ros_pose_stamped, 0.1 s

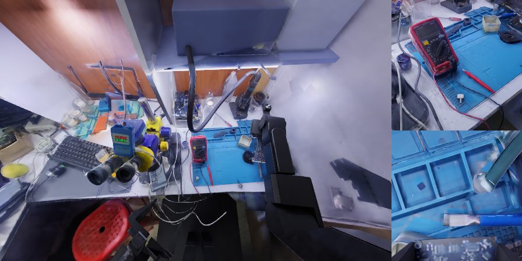R 553 -287 101, 37 -14 -92, -21 -98 7, 55. L 192 112 202, 80 -50 -32, -53 -85 0, 100. Base. Camera 219 22 654, 51 2 -86, 3 -100 0
right_pose: {position: {x: 0.5532, y: -0.2872, z: 0.1008}, orientation: {x: 0.975, y: -0.095, z: 0.196, w: 0.053}}
right_gripper: {position: 0.0553}
left_pose: {position: {x: 0.1915, y: 0.1121, z: 0.2017}, orientation: {x: 0.782, y: -0.224, z: 0.559, w: 0.160}}
left_gripper: {position: 0.0996}
base: {forward: 0.0000, left: 0.0000, turn_left: 0.000}

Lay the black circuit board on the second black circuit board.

right_pose: {position: {x: 0.5516, y: -0.3026, z: 0.0988}, orientation: {x: 0.978, y: -0.052, z: 0.199, w: 0.042}}
right_gripper: {position: 0.0149}
left_pose: {position: {x: 0.1917, y: 0.1122, z: 0.2016}, orientation: {x: 0.782, y: -0.223, z: 0.559, w: 0.161}}
left_gripper: {position: 0.0994}
base: {forward: -0.0002, left: -0.0002, turn_left: 0.000}
